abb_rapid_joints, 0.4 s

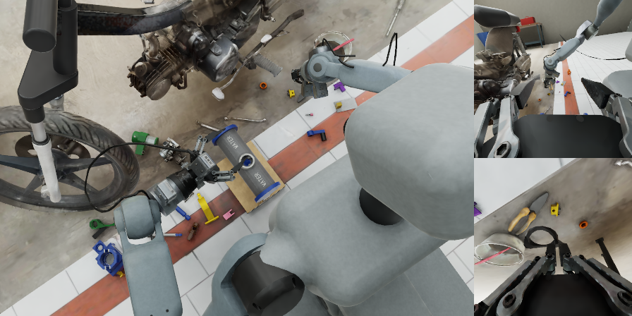R joints -41 47 -23 78 -85 22 -44, 486 -307 71, 39 -6 -92, 31 95 7, 7. L joints 91 -42 -42 -121 -33 -1 66, 279 88 474, 16 -96 -22, -98 -13 -12, 88. Camera 48 229 1376, 21 -13 -97, -53 -84 0
T_ROB_R: MoveAbsJ [-40.8,47.5,-23.4,78.2,-84.6,22.5,-43.8], vmax, fine, tool0;
T_ROB_R: g_MoveTo 6.9;
T_ROB_L: MoveAbsJ [91.1,-41.8,-42.3,-121.3,-32.8,-1.0,65.7], vmax, fine, tool0;
T_ROB_L: g_MoveTo 88.1;

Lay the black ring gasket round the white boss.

T_ROB_R: MoveAbsJ [-49.1,34.4,-13.7,97.6,-64.0,25.4,-42.4], vmax, fine, tool0;
T_ROB_R: g_MoveTo 0.0;
T_ROB_L: MoveAbsJ [88.0,-40.5,-39.1,-120.4,-33.4,-2.0,65.6], vmax, fine, tool0;
T_ROB_L: g_MoveTo 87.8;
